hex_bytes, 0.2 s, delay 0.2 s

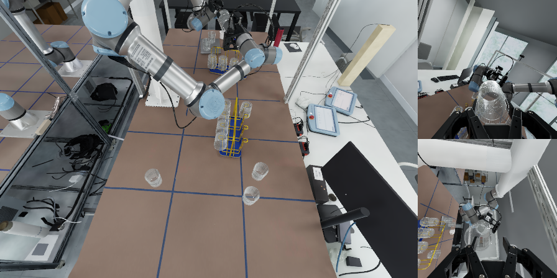R 118 401 1016, -32 -10 94, 2 -99 -10, 69. L 89 422 1109, 30 17 -94, -81 -48 -35, 71. Camera 1004, 1 82 57, 100 -1 0

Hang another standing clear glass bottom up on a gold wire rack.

8008008008008008000097FB7FE80280080080089A
